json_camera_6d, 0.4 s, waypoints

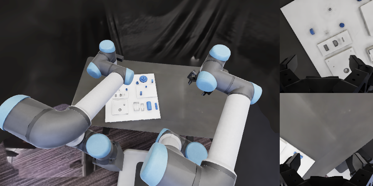R 315 -24 904, -3 48 87, 67 66 -34, 85. L -170 -95 1063, -2 49 87, 92 35 -17, 85. Camera 1080, 1 -48 -87
{"right": {"position": [0.315, -0.024, 0.904], "rotation": [0.739, -0.579, 0.345, 0.673, 0.656, -0.340], "gripper": 0.085}, "left": {"position": [-0.170, -0.095, 1.063], "rotation": [0.386, -0.802, 0.456, 0.922, 0.347, -0.170], "gripper": 0.085}}

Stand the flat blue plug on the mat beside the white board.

{"right": {"position": [0.315, -0.024, 0.904], "rotation": [0.739, -0.579, 0.345, 0.673, 0.656, -0.341], "gripper": 0.085}, "left": {"position": [-0.199, -0.074, 1.193], "rotation": [0.024, -0.874, 0.486, 1.000, 0.028, 0.000], "gripper": 0.085}}
